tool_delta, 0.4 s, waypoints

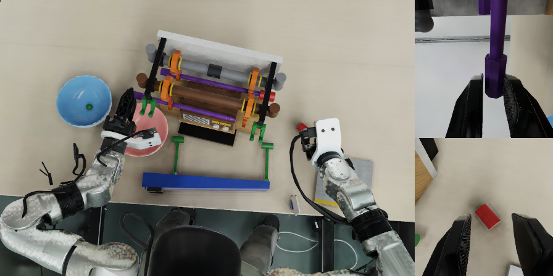R 241 866 244, -9 63 77, 99 -3 15, 36. L -161 786 305, 26 2 97, -2 100 -2, 17. Camera 940, 0 97 26, 100 0 0

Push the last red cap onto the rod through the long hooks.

R487515503528494477499 L500500500500500500484
